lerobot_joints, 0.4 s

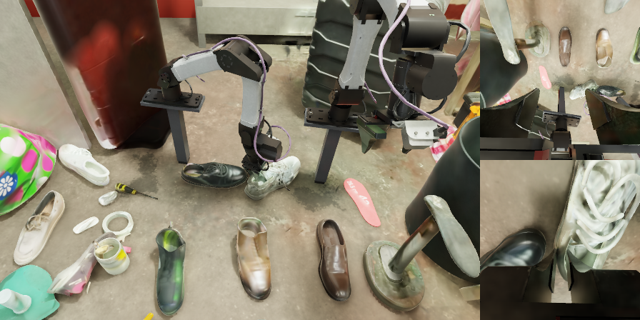R joints 72 151 60 5 -19 -80, 76 29 68, -29 16 -94, 46 89 1, 17. L joints 11 86 83 -63 0 0, 309 344 502, 39 8 -92, 20 -98 0, 86. Camera 866 121 1019, -66 -12 -74, -19 98 0
{"right_j1.pos": 72.0, "right_j2.pos": 150.8, "right_j3.pos": 59.9, "right_j4.pos": 4.7, "right_j5.pos": -19.3, "right_j6.pos": -80.2, "right_grip.pos": 19, "left_j1.pos": 11.2, "left_j2.pos": 86.3, "left_j3.pos": 83.0, "left_j4.pos": -63.3, "left_j5.pos": -0.2, "left_j6.pos": 0.2, "left_grip.pos": 99}

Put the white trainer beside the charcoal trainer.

{"right_j1.pos": 68.8, "right_j2.pos": 134.6, "right_j3.pos": 58.7, "right_j4.pos": -9.3, "right_j5.pos": -19.5, "right_j6.pos": -83.8, "right_grip.pos": 0, "left_j1.pos": 11.2, "left_j2.pos": 86.3, "left_j3.pos": 83.0, "left_j4.pos": -63.3, "left_j5.pos": -0.2, "left_j6.pos": 0.2, "left_grip.pos": 100}
